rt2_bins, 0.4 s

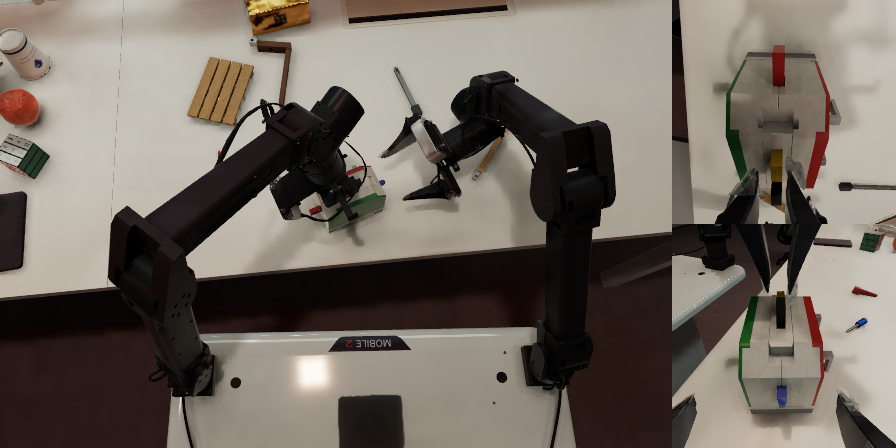R 337 -65 89, -36 88 -32, 93 38 0, 86. L 302 41 122, 8 -24 -97, 92 38 -2, 19. Camera -36 55 902, 33 0 -95, -3 -100 -1

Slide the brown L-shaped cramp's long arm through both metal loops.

0 128 128 128 128 128 128 1 127 129 138 127 128 128 197
